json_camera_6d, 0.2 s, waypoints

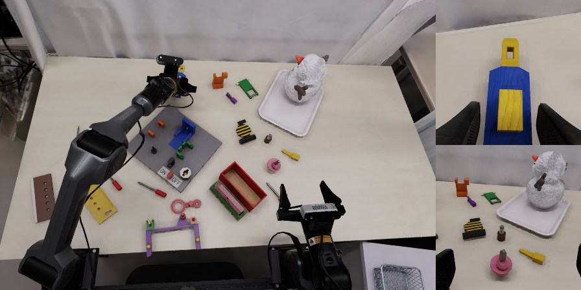R 223 113 711, -7 -76 64, 100 -6 3, 100. L -147 -225 961, 6 -33 94, 98 22 2, 46. Camera 859, 11 -41 -91
{"right": {"position": [0.223, 0.113, 0.711], "rotation": [-0.018, -0.642, -0.767, 0.997, -0.065, 0.031], "gripper": 0.100}, "left": {"position": [-0.147, -0.225, 0.961], "rotation": [0.208, -0.918, -0.338, 0.976, 0.216, 0.017], "gripper": 0.046}}

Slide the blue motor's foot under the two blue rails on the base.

{"right": {"position": [0.223, 0.113, 0.711], "rotation": [-0.018, -0.642, -0.767, 0.997, -0.065, 0.031], "gripper": 0.100}, "left": {"position": [-0.147, -0.225, 0.961], "rotation": [0.208, -0.918, -0.338, 0.976, 0.216, 0.017], "gripper": 0.001}}
